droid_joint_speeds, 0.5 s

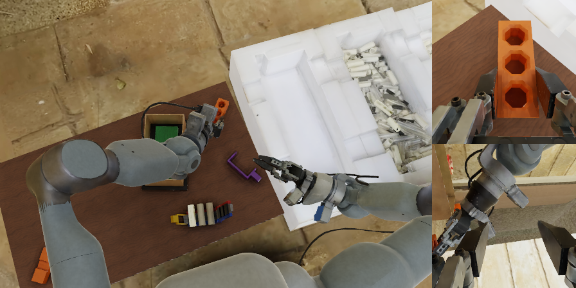R joints -22 21 -82 88 -41 0 79, 352 -205 364, 60 76 23, -17 -16 97, 52. L joints 153 89 -67 -80 -127 -13 -19, 558 -149 226, 53 -49 -70, -63 -77 7, 34. Camera 98 -5 1447, 29 -9 -95, -29 -96 0

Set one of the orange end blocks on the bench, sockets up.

[-0.14, -0.02, 0.18, 0.00, -0.06, 0.03, -0.03, 0.49, 0.18, -0.03, -0.13, 0.12, 0.23, 0.11, -0.11, 1.00]
